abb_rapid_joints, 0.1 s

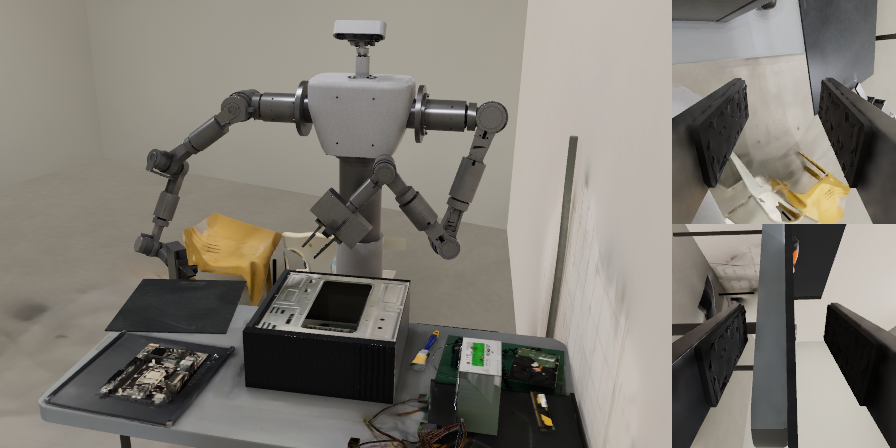R joints 91 -36 -145 -45 18 -82 -61, 210 -519 0, 70 72 -1, 2 0 100, 44. L joints -101 -106 160 -122 -12 100 -78, 296 -83 194, 8 -66 -75, -5 -75 65, 39. Camera 2066 426 943, -91 -22 -34, -24 97 0
T_ROB_R: MoveAbsJ [90.7,-35.7,-144.5,-45.4,18.4,-82.0,-61.1], vmax, fine, tool0;
T_ROB_R: g_MoveTo 44.4;
T_ROB_L: MoveAbsJ [-100.6,-106.2,160.4,-122.2,-11.7,99.7,-77.8], vmax, fine, tool0;
T_ROB_L: g_MoveTo 39.4;

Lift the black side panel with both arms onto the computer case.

T_ROB_R: MoveAbsJ [91.5,-35.7,-144.6,-46.3,17.8,-80.9,-61.0], vmax, fine, tool0;
T_ROB_R: g_MoveTo 0.0;
T_ROB_L: MoveAbsJ [-100.9,-106.2,159.6,-122.1,-12.5,99.8,-77.6], vmax, fine, tool0;
T_ROB_L: g_MoveTo 39.6;
